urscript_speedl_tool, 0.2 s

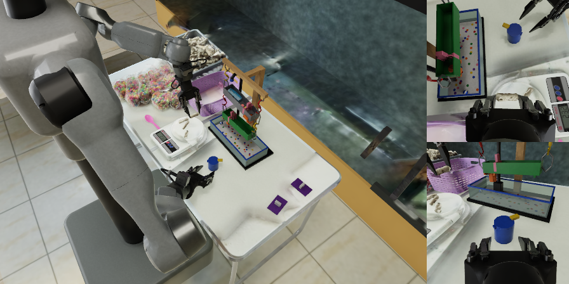R -24 1021 690, 42 50 76, 87 -1 -49, 56. L -84 927 918, 20 95 -24, -87 6 -50, 46. Camera 1059, 0 77 63, 100 0 0

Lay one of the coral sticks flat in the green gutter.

speedl(in_tool([0.000, 0.000, 0.000, 0.00, 0.00, 0.00]), a=5) # right
rq_move(96) # right
speedl(in_tool([0.097, -0.099, -0.025, 0.65, 0.42, -0.84]), a=5) # left
rq_move(141) # left
